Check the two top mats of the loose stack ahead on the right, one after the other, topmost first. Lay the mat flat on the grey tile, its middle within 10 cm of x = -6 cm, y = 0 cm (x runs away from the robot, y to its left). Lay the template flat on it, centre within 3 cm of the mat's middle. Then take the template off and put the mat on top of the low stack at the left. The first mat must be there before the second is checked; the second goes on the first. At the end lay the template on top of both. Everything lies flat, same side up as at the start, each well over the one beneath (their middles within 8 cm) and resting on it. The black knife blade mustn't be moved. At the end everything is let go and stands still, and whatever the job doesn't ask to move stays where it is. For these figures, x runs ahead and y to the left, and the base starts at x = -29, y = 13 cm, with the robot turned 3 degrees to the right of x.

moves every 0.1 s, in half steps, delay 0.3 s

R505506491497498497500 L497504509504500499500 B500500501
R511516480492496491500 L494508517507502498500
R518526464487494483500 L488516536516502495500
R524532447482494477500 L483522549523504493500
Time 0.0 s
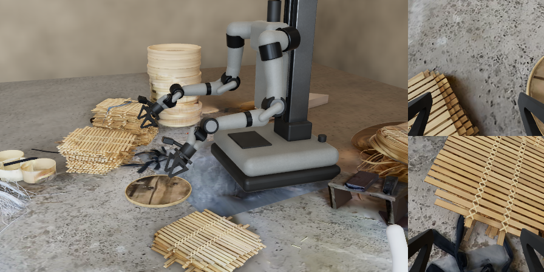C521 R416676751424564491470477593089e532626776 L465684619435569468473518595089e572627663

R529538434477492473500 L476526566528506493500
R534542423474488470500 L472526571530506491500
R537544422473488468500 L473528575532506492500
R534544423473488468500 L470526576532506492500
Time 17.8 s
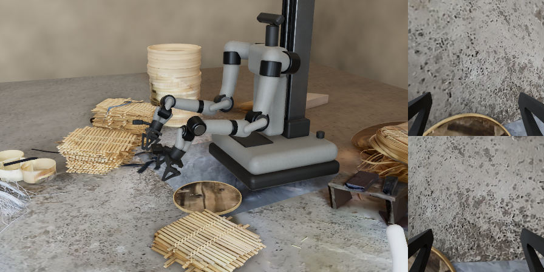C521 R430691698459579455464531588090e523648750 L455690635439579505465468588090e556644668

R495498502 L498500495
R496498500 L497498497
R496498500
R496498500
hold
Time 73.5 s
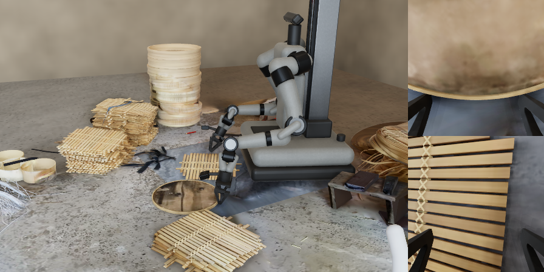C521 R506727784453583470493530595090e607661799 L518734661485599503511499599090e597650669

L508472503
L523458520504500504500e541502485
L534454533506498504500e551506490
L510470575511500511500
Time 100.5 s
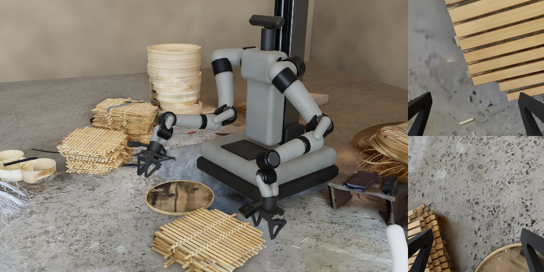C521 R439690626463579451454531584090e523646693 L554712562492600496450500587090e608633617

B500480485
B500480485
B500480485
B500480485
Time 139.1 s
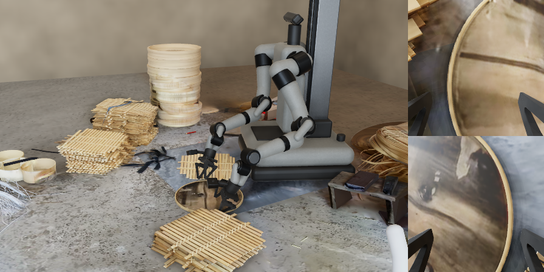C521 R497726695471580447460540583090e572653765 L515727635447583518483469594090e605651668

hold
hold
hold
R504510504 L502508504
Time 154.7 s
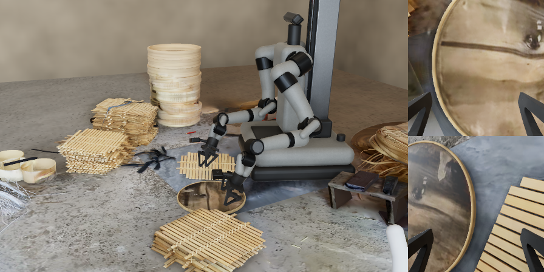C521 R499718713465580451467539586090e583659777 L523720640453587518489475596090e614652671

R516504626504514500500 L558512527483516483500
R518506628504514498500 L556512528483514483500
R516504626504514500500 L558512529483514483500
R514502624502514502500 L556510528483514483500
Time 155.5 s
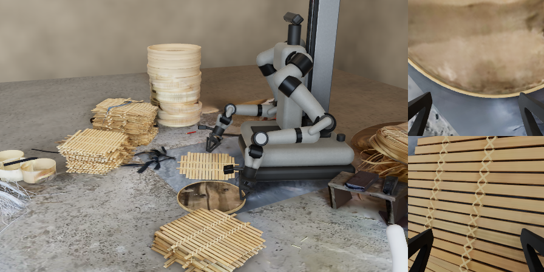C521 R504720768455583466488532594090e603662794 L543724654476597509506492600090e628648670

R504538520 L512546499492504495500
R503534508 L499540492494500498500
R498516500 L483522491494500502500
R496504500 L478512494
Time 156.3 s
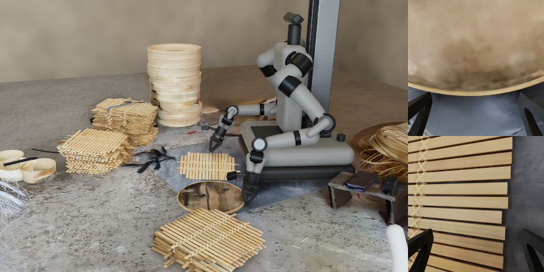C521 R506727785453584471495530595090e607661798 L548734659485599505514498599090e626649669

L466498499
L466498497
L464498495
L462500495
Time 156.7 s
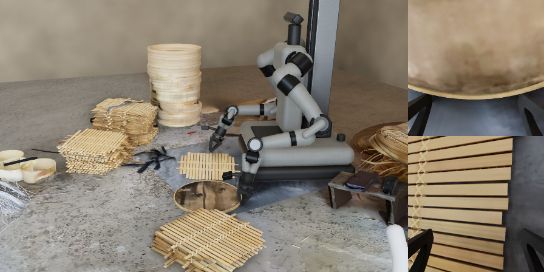C521 R506727785453583471495530595090e607661798 L543734660484599505514498599090e622650669

L462500495
L462498497
L462498495
L462498495
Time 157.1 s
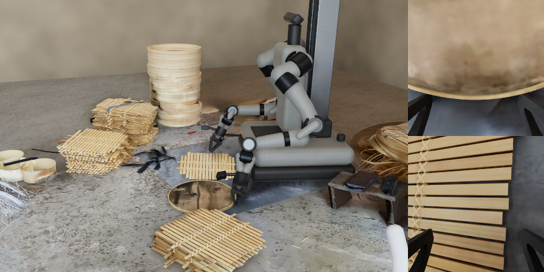C521 R506727785453583471495530595090e607661798 L536734660484599505514498599090e616650669

L462498497
L462498497
L462498497e460496495
L460498497e460494495
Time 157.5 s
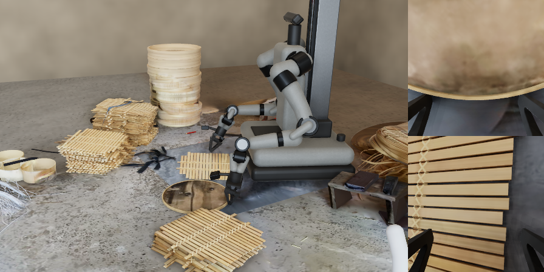C521 R506727785453583471495530595090e607661798 L529734661484599505514498599090e609651669

L460498497
L458496499
L458498501
L458498501
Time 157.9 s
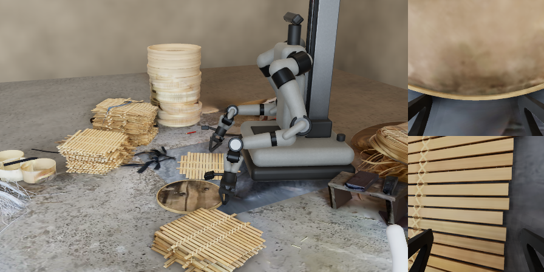C521 R506727785453583471495530595090e607661798 L523734661485599504514498599089e602650668

L458498501
R500500500 L500500500500500500500
L500500500500500500500 B500500500
L526510498
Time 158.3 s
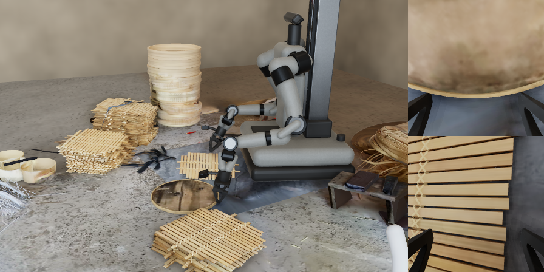C521 R506727785453583471495530595090e607661798 L518734662485599504514498599089e597649669

L520512498
L508500501
R500488500 L506488498
R500476500 L504476498
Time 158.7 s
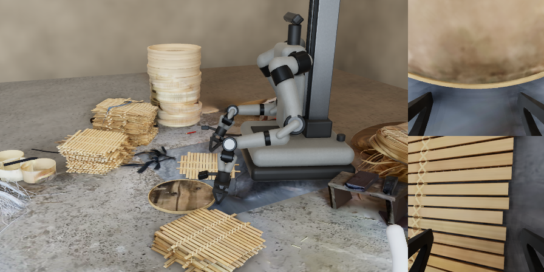C521 R506727785453583471495530595090e607661798 L517734662485599505513498599088e596649668

R498460500 L499462514502500502500
R500456500 L494452530504498504500
R500474502 L487466569511498511500
R502494500 L478484597515498515500
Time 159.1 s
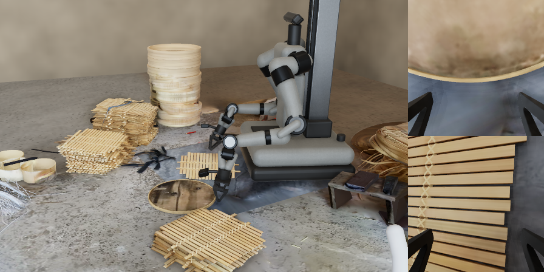C521 R506724785453583471494530595090e607661798 L518731663485599505514497599088e597650668

R504504500 L477494619519498516500
R504506500 L474494624521498516500
R504506500 L469488620521496520500
R504506500 L469486616519496520500
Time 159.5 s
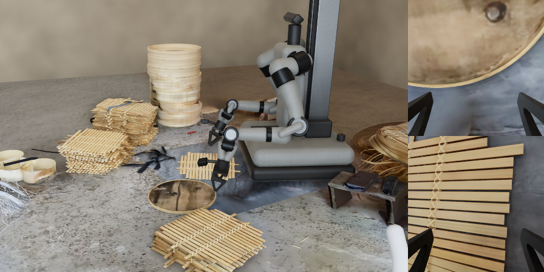C521 R505718785452583471493529595090e607661799 L514724676477596513513490599088e600653673

R504506500 L471488616519496518500e508520553
R502506500 L471488614519496518500e506518551
R500522500 L477508584513496515500
R500538500 L485530561509496511500
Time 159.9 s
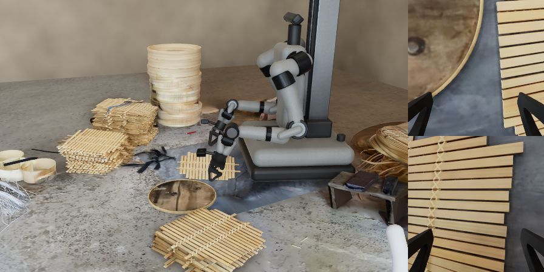C521 R506719785453583471494530595090e607661799 L508721700465590526514477596088e602658685

R500540500 L498542522
R498532496 L502538502
R496516496 L500522496
R498506498 L500510498
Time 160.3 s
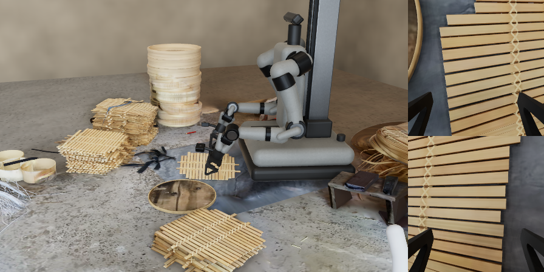C521 R506724786453584471496530595090e607661799 L503723717456583535515469594088e603660692

R494498500
R492498499
R494498500
R494498500
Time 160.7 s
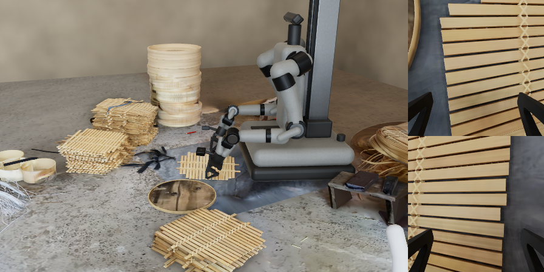C521 R507728786454584471496531595090e607661798 L504727716456583534514469594088e603660693

R496498500
R496498500
hold
hold
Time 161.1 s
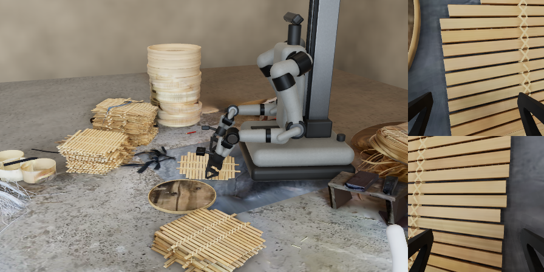C521 R507728786453584471495530595090e607661799 L504727716456583534514469594088e603660693

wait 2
R494502500 L498500502
R488506497500498500500 L496504502500496500500
R486508497498496500500 L496508502
R492510499 L498512498
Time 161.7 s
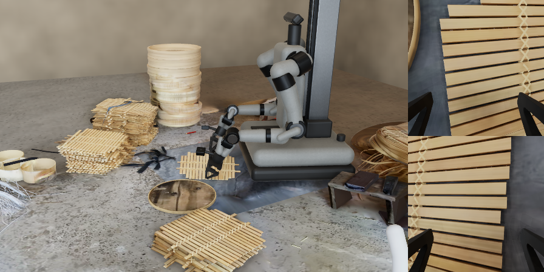C521 R506727786453583471495530595090e607661799 L504727717456583534514470594088e603661693

R498510502 L500514494
R502512500 L500512496
R502512500 L500512496
R502512500 L500510498
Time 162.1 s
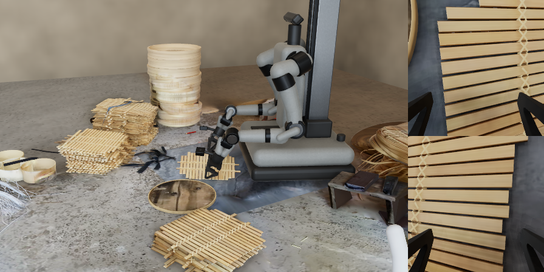C521 R504728785453583469493531595090e604661800 L503728717455583534513469594088e602661694

R500510500 L500510498
R500512500 L500510500
R500512500 L500512500
R502512500 L500510500
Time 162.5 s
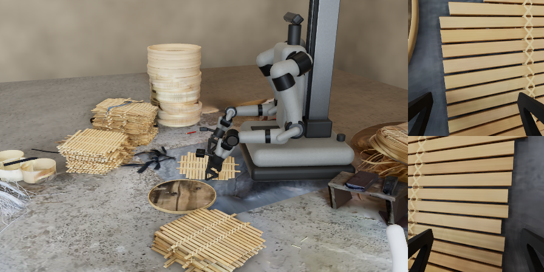C521 R504730785453583469493531595090e604661800 L503730717455583533513470594088e602661694

R502510500 L500508500
R502510500 L500510498
R504506500 L502514498
R504504500 L502512498
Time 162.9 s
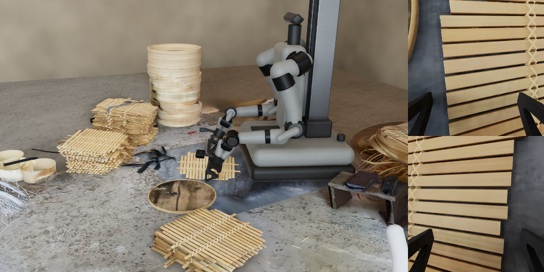C521 R504731785453583470493531595089e604661800 L503730717455583533513470594088e602661695

R504502500 L504506498
L504500498
R502506500 L504498498
R504506500
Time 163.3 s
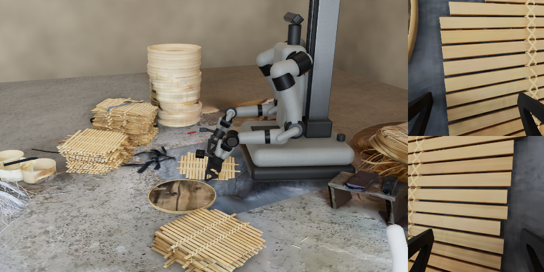C521 R504731785453583470493531595089e604661800 L503731717455583533513470594088e602661695

R504508498 L502504498
R504510498 L504510498
R502510500 L504512498
R500500500 L500500500500500500500
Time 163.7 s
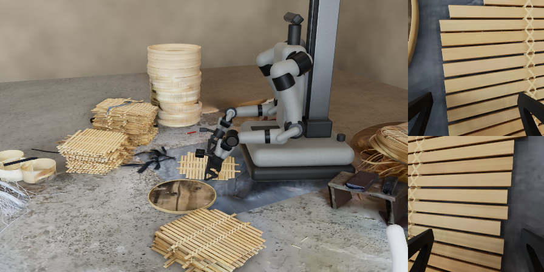C521 R504731785453583470493531595089e604661800 L502730717454583533513470594088e602661695

L500500500
hold
hold
hold
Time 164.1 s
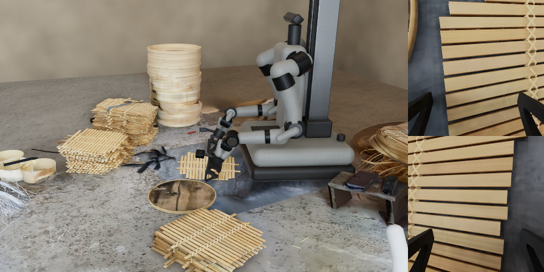C521 R504730785453583470493531595089e604661800 L503731717455583533513470594088e601661695

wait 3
R500500496502500502500 L500500502
R501500492 L500498506502500498500
R503502482 L499498514
R500500478 L500500522
R500500474 L504502528
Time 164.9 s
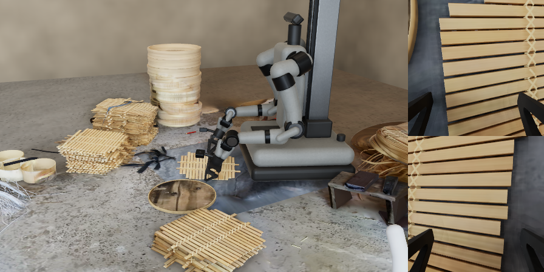C521 R504730785454583470493531595089e604661800 L503730717455583533513470594088e601661695

R500502474 L504504524
R501500462 L503504536
R502500452 L506502549
R502498448494498500500 L508502555506500496500
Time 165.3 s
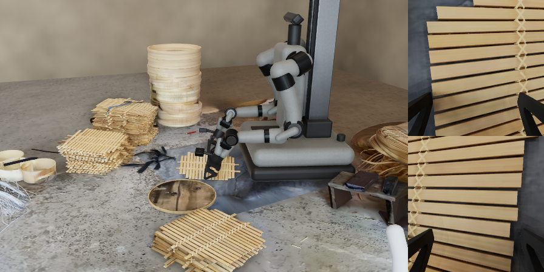C521 R504730783453584472493528596089e604661798 L502729720454583533513470595089e601661696

R502498442490496501500 L509500559510502497500
R502496444486496501500 L509498559512504497500
R502496446484496501500 L509498559514506497500
R494482445484494501500 L501484558516508497500
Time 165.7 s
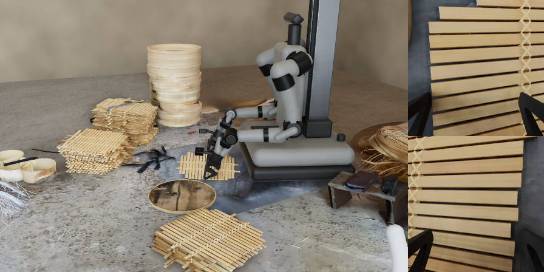C521 R503731782453585477495523597090e603662796 L501730720453584526510476597090e601661699

R486468447484494501500 L494470558516508497500
R476436446484494501500 L481436559516506499500
R466408445484496503500 L471406558518506501500
R462396445484496505500 L469396558518506501500
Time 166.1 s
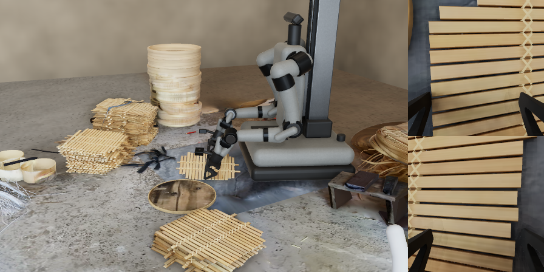C521 R503730781453586478495522597090e603662795 L501730720454585525509477597091e600661699

R468400443482494505500 L472400556518506501500
R478422444482494503500 L482424557518506499500
R482440444482494503500 L488442557518508499500
R490466443482492501500 L498470556518508499500
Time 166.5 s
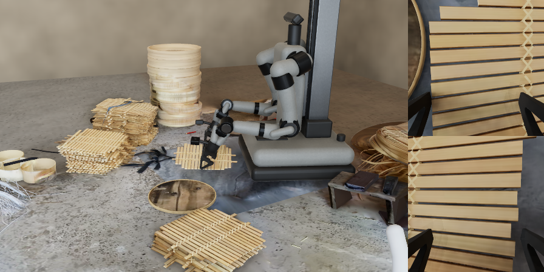C521 R498713781453586479496521598090e599662793 L495712720454586524509478597091e596661700

R496482446482492503500 L504484556518508499500
R500490446480492502500 L505492559518508499500
R500490446480492502500 L506492557518510499500
R500490446482492503500 L506492557518510499500
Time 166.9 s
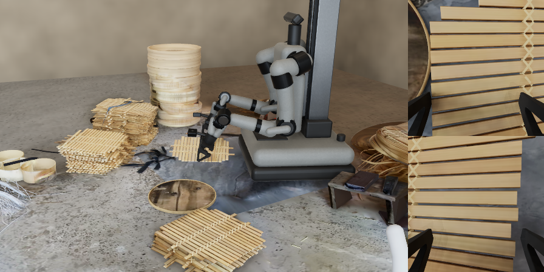C521 R495707781453586480497521598090e596662792 L493706720453585523508478597091e593660702

R500490446482492501500 L508492557518510499500
R498490446482492503500 L506492557518510499500
R498490446482492503500 L506492557518510499500
R500492446482492501500 L505492559518508499500
R500490446482490501500 L505492559518510499500 B504502506
R502492446482492503500 L505492559518510499500 B507503511
R502492446482492503500 L507492559518510499500 B510505516
R503492446482492500500 L505492559518510500500 B512506518
R501490446482490502500 L505492559518510500500 B512507519
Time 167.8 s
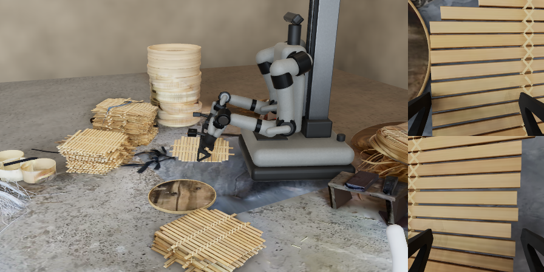C521 R495707780453586479496522598090e595662792 L493706719453585523508478597091e593660701

R500490446482492502500 L506492559518510500500 B513507518
R502490446482492500500 L505492559518510500500 B513507518
R503490446482492500500 L505492559518510500500 B513507518
R503492446482492502500 L504492559518510500500 B513508518
